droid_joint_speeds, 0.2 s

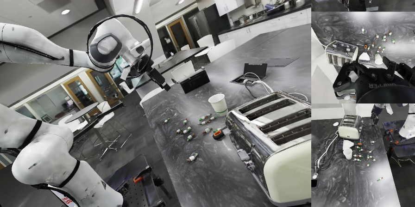R joints 0 -22 12 -145 -5 135 18, 463 72 339, 22 -10 -97, 10 99 -8, 88. Camera 309 -533 512, 13 94 -31, 84 -27 -47

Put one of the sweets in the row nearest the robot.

[0.02, 0.15, 0.04, -0.01, -0.02, 0.13, 0.01, 0.45]
